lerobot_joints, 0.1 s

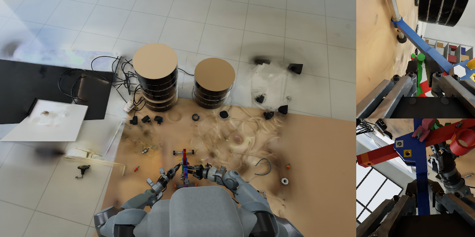R joints -82 52 4 105 152 -24 26, 281 0 222, 31 86 -40, -80 1 -60, 18. L joints 62 -57 37 -64 -125 3 47, 331 31 99, 69 -71 -15, 23 1 97, 13. Camera 66 52 1517, 40 -2 -92, -5 -100 0
{"right_j1.pos": -82.1, "right_j2.pos": 52.2, "right_j3.pos": 4.4, "right_j4.pos": 104.5, "right_j5.pos": 151.9, "right_j6.pos": -24.5, "right_j7.pos": 26.5, "right_grip.pos": 18, "left_j1.pos": 61.7, "left_j2.pos": -56.5, "left_j3.pos": 37.4, "left_j4.pos": -63.7, "left_j5.pos": -124.8, "left_j6.pos": 2.7, "left_j7.pos": 47.4, "left_grip.pos": 12}

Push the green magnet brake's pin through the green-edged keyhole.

{"right_j1.pos": -82.1, "right_j2.pos": 52.2, "right_j3.pos": 4.4, "right_j4.pos": 104.5, "right_j5.pos": 151.9, "right_j6.pos": -24.4, "right_j7.pos": 26.5, "right_grip.pos": 0, "left_j1.pos": 61.7, "left_j2.pos": -56.5, "left_j3.pos": 37.4, "left_j4.pos": -64.1, "left_j5.pos": -124.9, "left_j6.pos": 2.5, "left_j7.pos": 46.8, "left_grip.pos": 0}
